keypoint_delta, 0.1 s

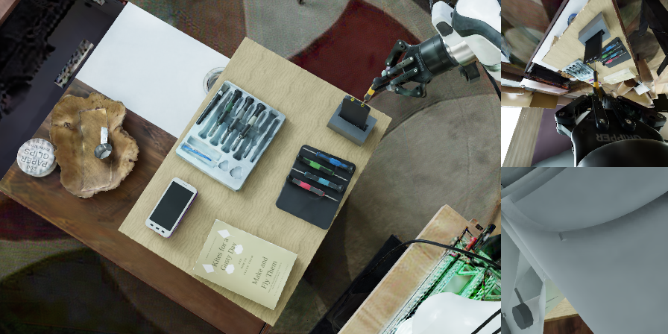R 277 1155 458, -70 68 -20, 27 -1 -96, 11. Camera 1643, 0 97 24, 100 0 0

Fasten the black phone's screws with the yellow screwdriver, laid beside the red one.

R506503469505504521492504540
